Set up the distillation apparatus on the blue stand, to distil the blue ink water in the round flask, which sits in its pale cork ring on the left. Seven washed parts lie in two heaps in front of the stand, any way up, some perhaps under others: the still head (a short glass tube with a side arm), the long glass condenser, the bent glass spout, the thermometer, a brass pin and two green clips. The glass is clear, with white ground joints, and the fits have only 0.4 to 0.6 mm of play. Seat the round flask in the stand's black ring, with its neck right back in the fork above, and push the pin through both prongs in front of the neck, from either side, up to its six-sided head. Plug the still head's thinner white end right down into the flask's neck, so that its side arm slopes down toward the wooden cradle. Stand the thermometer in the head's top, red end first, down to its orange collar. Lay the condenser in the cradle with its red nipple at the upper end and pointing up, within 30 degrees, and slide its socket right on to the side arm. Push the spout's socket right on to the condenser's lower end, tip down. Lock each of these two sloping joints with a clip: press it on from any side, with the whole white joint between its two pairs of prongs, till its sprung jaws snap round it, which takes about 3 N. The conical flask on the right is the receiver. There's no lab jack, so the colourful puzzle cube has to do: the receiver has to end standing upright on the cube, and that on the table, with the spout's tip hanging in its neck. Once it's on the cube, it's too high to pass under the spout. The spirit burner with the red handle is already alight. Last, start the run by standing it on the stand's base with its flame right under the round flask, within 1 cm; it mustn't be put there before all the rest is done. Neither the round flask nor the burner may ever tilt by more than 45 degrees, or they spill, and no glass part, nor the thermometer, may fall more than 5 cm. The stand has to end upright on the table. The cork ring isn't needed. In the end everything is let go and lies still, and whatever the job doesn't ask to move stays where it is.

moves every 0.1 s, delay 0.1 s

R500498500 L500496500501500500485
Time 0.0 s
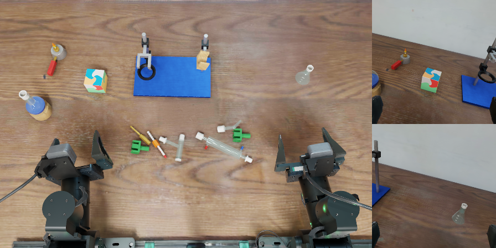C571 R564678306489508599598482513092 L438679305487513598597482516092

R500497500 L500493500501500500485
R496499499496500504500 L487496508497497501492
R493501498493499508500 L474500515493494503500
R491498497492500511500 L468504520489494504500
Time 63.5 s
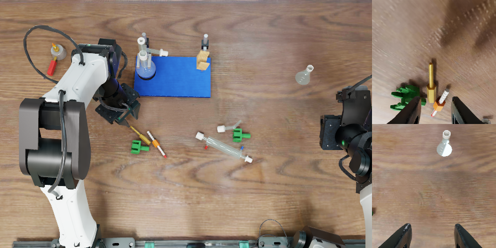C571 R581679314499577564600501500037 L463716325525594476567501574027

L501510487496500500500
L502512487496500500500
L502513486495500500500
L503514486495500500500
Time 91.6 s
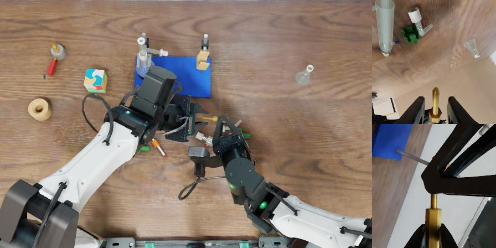C571 R521685317481522596465408515012 L512688320574564521509460591021

L489475501503499497500
L485476497503500498500
L484475495503500498500
L480476494505502500500
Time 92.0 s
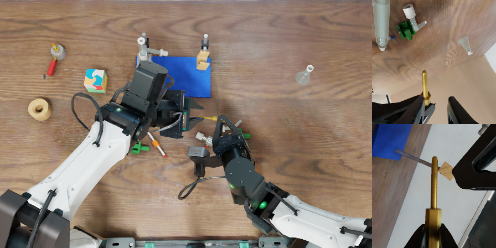C571 R521685317481522596465408515012 L508683320574563522506461592021

L478476493506503502500
L473480496510506507500
L469484498513507511500
L465489500517510514500
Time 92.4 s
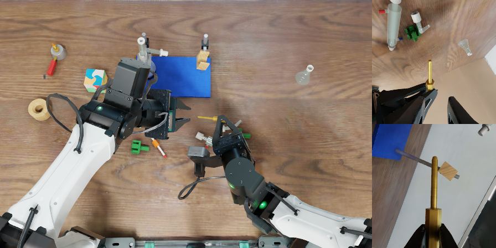C571 R521685317481522596465408515012 L500679318572566521509461592021

L463492501519513517500
L462495502520514520500
L462495503521515522500
L460496502521515522500
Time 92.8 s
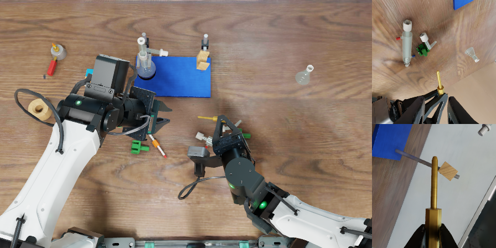C571 R521685317481522596465408515012 L487678317562575522527454584021

L459496502521515523500
R488491499501498503490 L463497502519514521500
R476482498502496506490 L468497502516512519500
R465473497503495509490 L470497501514511518500
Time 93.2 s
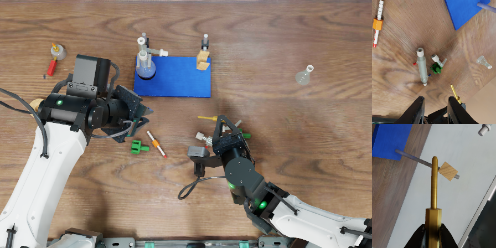C571 R520684318481522596465407514012 L478677317552581526544449574021

R469476497502496509490 L476497501511508514500
R472478496502497509490 L476500499510508514500
R472477495502497509490 L475504496508508515500
R466472494502496510490 L472507493508509516500
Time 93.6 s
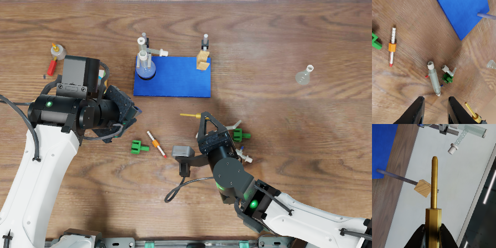C571 R509677317473518595472404510012 L471678317545585529555448565021

R474476495502497509490 L476508493506507514500
R474476494501497510490 L476508492506507514500
R472476492501497510490 L474510491505508515500
R466470491501496512490 L471510491505508516500
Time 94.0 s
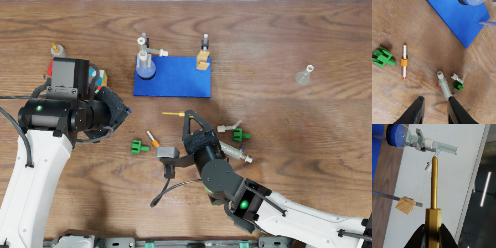C571 R498668314465513593482402506012 L464677317537586534566450556021

R475477493501497509490 L477510491504507514500
R474481497498496509490 L476509492505508514500
R468483501497494509490 L473508493507509516500
R462481502496491511490 L470508494508509517500
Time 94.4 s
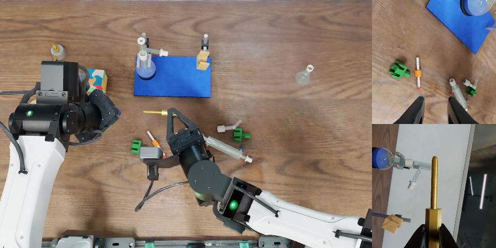C571 R491662314461510592489401506012 L459677317531587537573453549021

R463484511494491511490 L470508494508509518500
R465490520492491511490 L470508494507509518500
R468492527491492511490 L470508494507510518500
R472497533489492511490 L468508494507510519500
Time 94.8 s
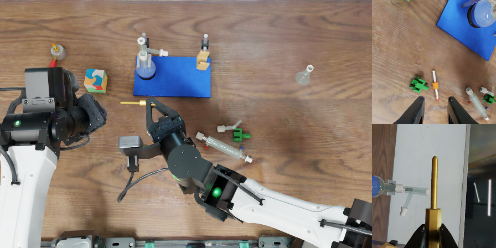C571 R480659319454512588496401511012 L451677317522587544582459539021

R472500534488490511490 L468508493507511519500
R474501529489490510490 L471508492506510518500
R484508527489492508490 L472507492507511518500
R492514528489493506490 L472507493508512518500
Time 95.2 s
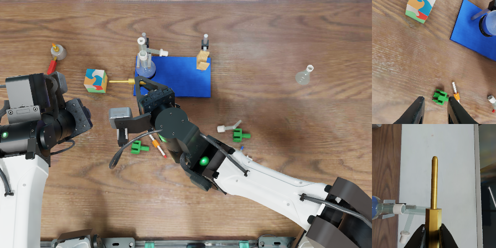C571 R474660331448518584503403523012 L442677317514585551590469529021

R497513525491495504490 L477507493506511516500
R505518522492497502490 L479508493504511515500
R511520518492498500490 L479508493504511515500
R517524520492499499490 L477508493505510515500
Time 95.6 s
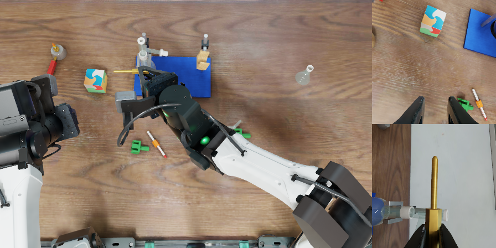C571 R476666339446525580504406533012 L433676317506582557596480518021

R513520516494500499490 L484508493504509512500
R515524514493500499490 L486510493503510512500
R517528512492500498490 L486513494502510512500
R524534515491500498490 L483515494502511513500
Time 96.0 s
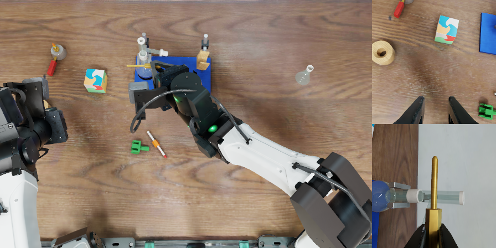C571 R482672346448532579503408539012 L426677316499578562599493510021

R520532511491500498490 L488514494501509510500
R521536507490500497490 L495511494500507507500
R520537504490500498490 L501509495499505504500
R521537505490500498490 L502508495499504502500
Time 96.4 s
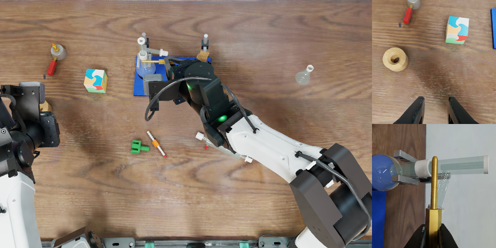C571 R489678351450537578503410544012 L422678316497577564600500505021

R520535504490500498490 L502508496
R512527500492499498490 L502508496
R507519502494499500490 L502508495
R505514504495500500490 L502507496
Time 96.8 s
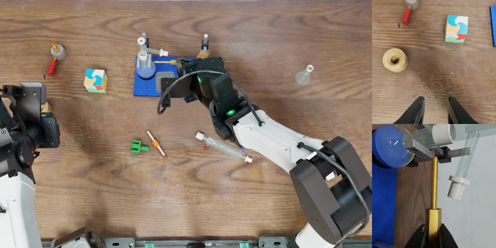C571 R495684354452542577502413549012 L422679316498577564600501502021

R506512507496500501490 L501503498
R504507507497500501490
R499504504
R494504501
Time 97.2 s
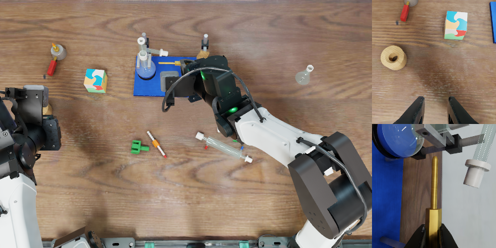C571 R498688355453545575502415552012 L423680315498577563600501502021

R492505499498499501490
R491506498
R492503499
R493502499
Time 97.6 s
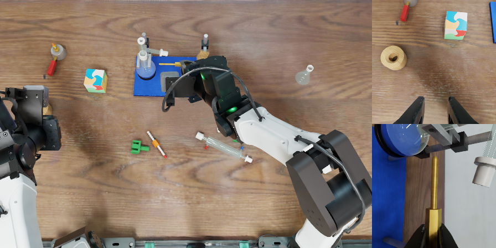C571 R498689355453547575502416554012 L423680315498577563600502501021

R493500499
R493500499
R493500499
R493500499
R494499500
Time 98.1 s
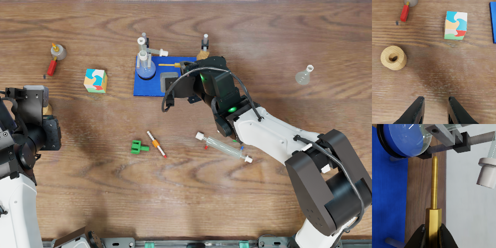C571 R497690355453547574502416554012 L423680315498577563600502501021

R496498501
R498497501
hold
hold
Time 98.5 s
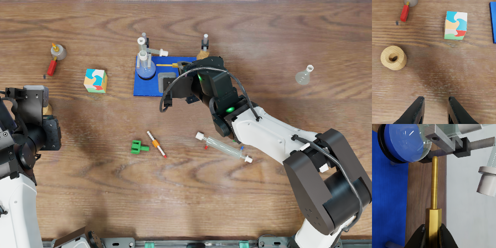C571 R496690355452547574502416554012 L423680315498577563600502501021

hold
R498500500
R496500500
R495500500
R495500500
R497500500
hold
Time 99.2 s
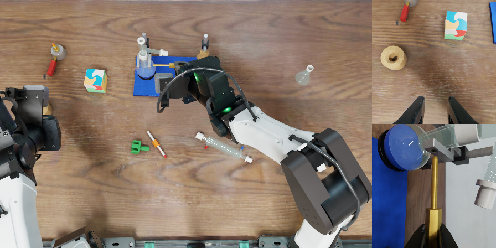C571 R493689355451546574502416554012 L423680315498577563600502501021

R502502500
R502502500
R502502500
R502502500
R502502500
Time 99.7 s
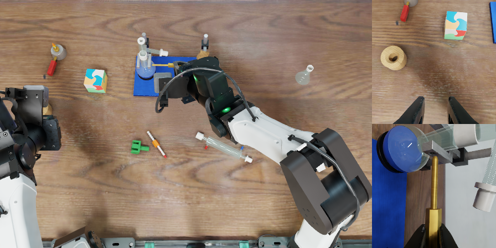C571 R493689355451546574502416554012 L423680315498577563600502501021

R501502500
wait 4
R499501500
R498502499500501499490
R498501500
R498500500
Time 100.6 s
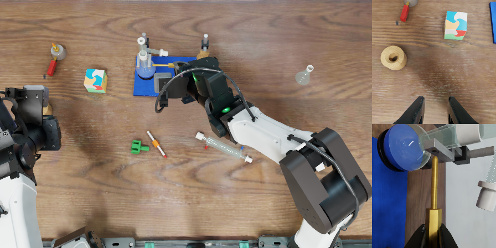C571 R493690355452547574502416554012 L423680315498577563600502501021

hold
R499498500
R499498500
R499498500
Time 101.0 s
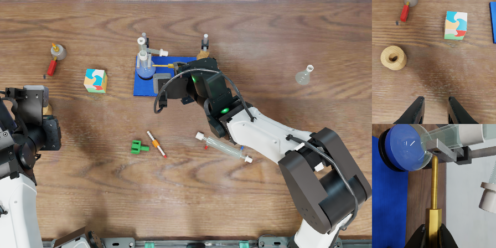C571 R493690355453547575502416554012 L423680315498577563600502501021

R499498500
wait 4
R498499500
R495499500
R493499500
R493501500
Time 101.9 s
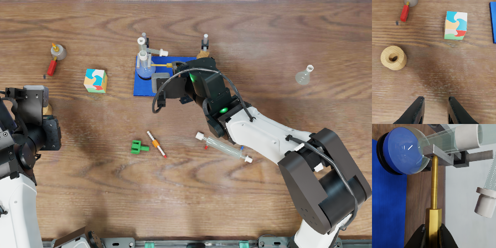C571 R492690355453546575502416554012 L423680315498577563600502501021

R491501500
R490500500
R492499500
R492499500
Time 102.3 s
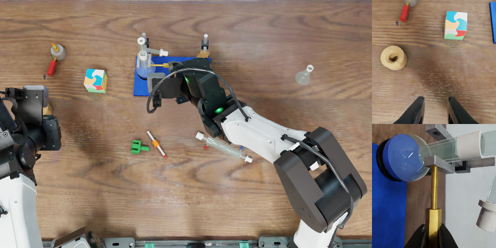C571 R490690355453547575502416554012 L423680315498577563600502501021

R491499500
R491500500
R491499500
R491499500
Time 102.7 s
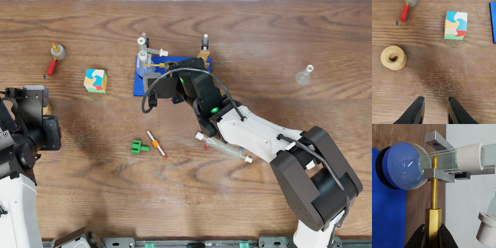C571 R487690355454547575502416554012 L423680315498577563600502501021

R492499500
R491499500
R490499500
R491499500
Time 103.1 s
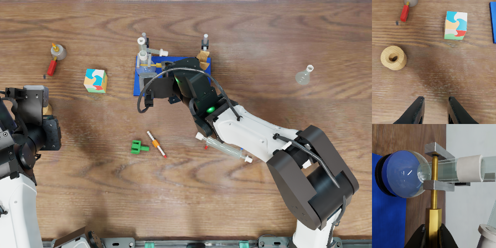C571 R485690355454547575502416554012 L423680315498577563600502501021

R491499500
R491499501
R491499500
R494499500
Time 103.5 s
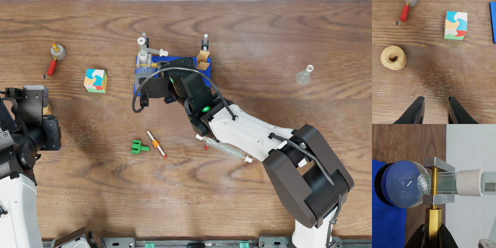C571 R482690355453547575502416554012 L423680315498577563600502501022

R496500500
R497499500
R497499500
R497499500
R497499500
R497499500
R498499500
R498499500
R498499500
hold
R500500500
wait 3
R500500500500500500522
R500500500500500500522
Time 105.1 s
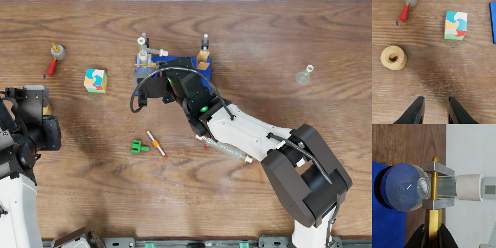C571 R482690355454547575502416554014 L423680315498577563600502501022

R500500500500500500516
R502503499
R503504500
R503504499
R503504499
R503504499
R503504499
R503504499
R503503499
R502503499
R502503499
R502503499
R501503499
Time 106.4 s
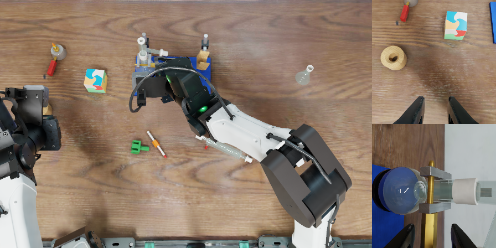C571 R482689355453546575502415553032 L423680315498577563600502501022

hold
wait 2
R503502496499500499500
R506504493498500498500
R505499489
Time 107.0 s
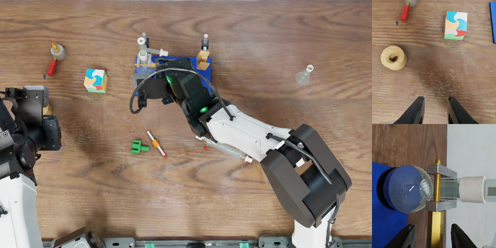C571 R482692354454548574501416555032 L423680315498577563600502501022

R502490487
R501485482
R499482477
R501483471499500502500
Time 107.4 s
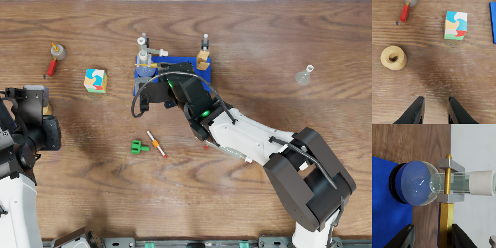C571 R483691352455549574500417555032 L423680315498577563600502501022

R505484468497501503500
R517488471494503507508
R527487475493504512508
R524487482494504512500
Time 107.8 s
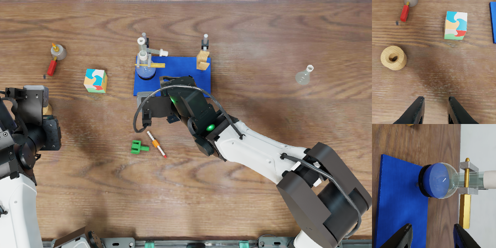C571 R486692341454553571501420560038 L423680315498577563600502501022

R524493483493504512500
R524497481492504513500
R528501476490504513500
R519495484493503511500
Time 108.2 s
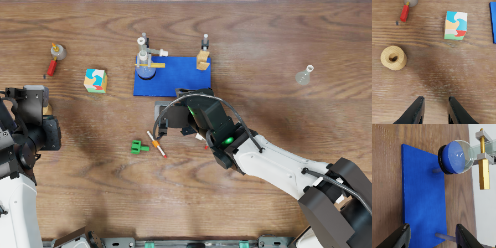C571 R496695333453557568510427568040 L423680315498577563600502501022

R518494485493503512500
R521498482492503512500
R527503476489503513500
R517497484493502511500
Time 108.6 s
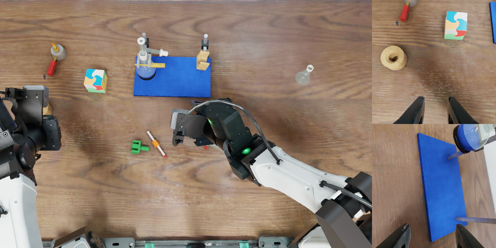C571 R504699327451560564519436575040 L423680315498577563600502501022

R516497484493502512500
R519500480492502512500
R526505475489503512500
R516499483493501510500
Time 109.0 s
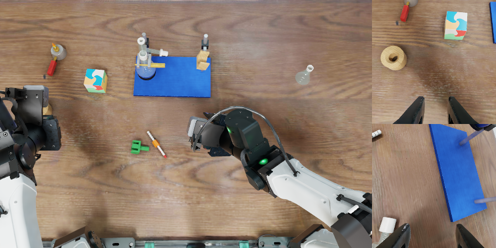C571 R512702320449562559527446580040 L423680315498577563600502501022

R515500483492501510500
R519506479490501510500
R525510473488502511500
R517506478490501509500
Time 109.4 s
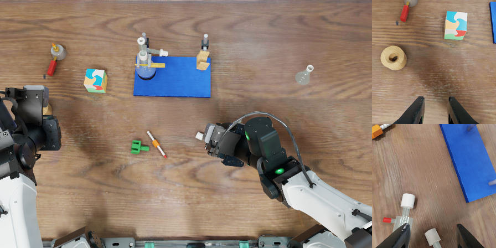C571 R520706314446563555535457583040 L423680315498577563600502501022

R516505478490501510500
R517505479491501511500
R519507478490501511500
R510503483493499509500
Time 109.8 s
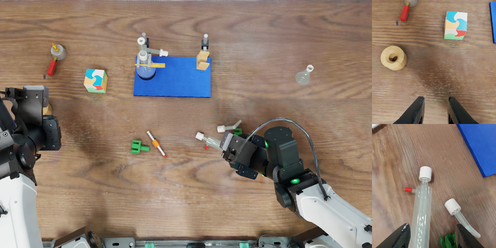C571 R528710307443565550542470586040 L423680315498577563600502501022

R505503487495498508500
R503505489496499507500
R505507491496499506500
R504506493496499505500
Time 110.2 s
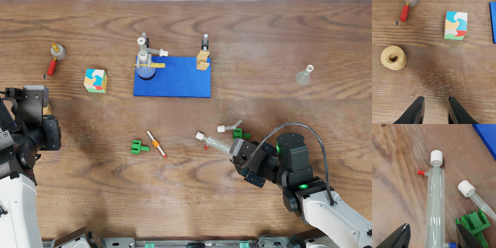C571 R532714302440565546545480587040 L423680315498577563600502501022

R501503495497499504500
R497500500500498503500
R495498504502498502500
R495499506502498501500
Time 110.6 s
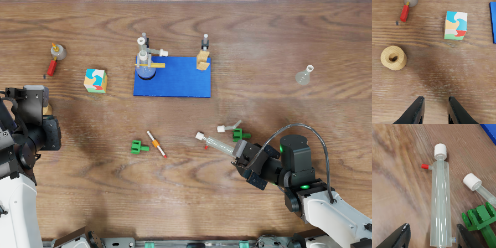C571 R533715302438565545546483587040 L423680315498577563600502501022

R494499507502498501500
R494498509502498501500
R494496508502499501500
R494494507503499501500
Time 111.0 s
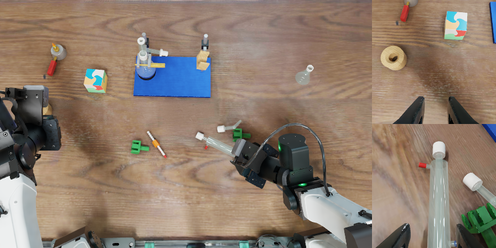C571 R532717303438565545546483587040 L423680315498577563600502501022

R495492507503499501500
R496493506
R497494506
R497493506
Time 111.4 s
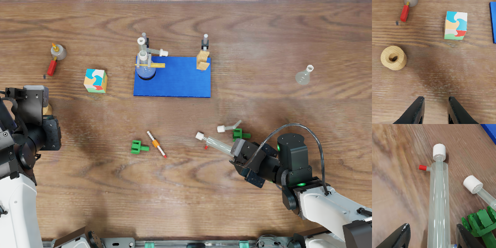C571 R532717303438564545545482588040 L423680315498577563600502501022

R497493506
R498495505
R499497503
R500498501
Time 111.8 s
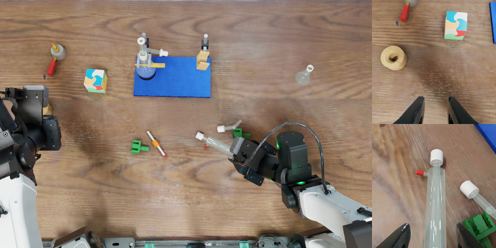C571 R531715304437563546545481587040 L423680315498577563600502501022

hold
hold
R500498501
hold
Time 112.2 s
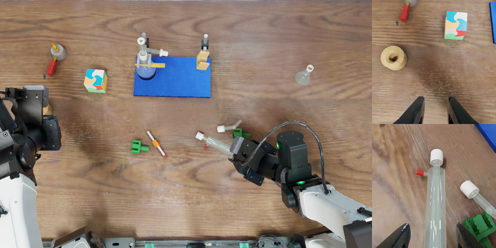C571 R531715304437563545545481587040 L423680315498577563600502501022

R499501503
R498504504
R498505503
R498508502500500500500
R498508503
R498509501
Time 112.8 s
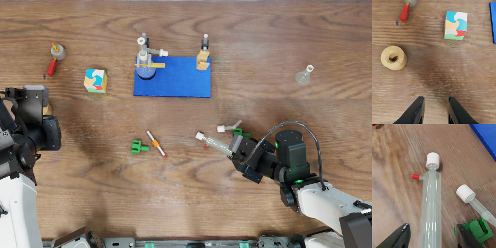C571 R530716306437562547545479587040 L423680315498577563600502501022

R499511500
R498510501
R499510500
R499507499
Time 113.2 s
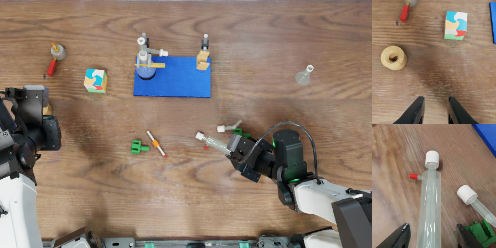C571 R530718307437562547545480587040 L423680315498577563600502501022

R500505499
R500504499
R500504499
R500503499
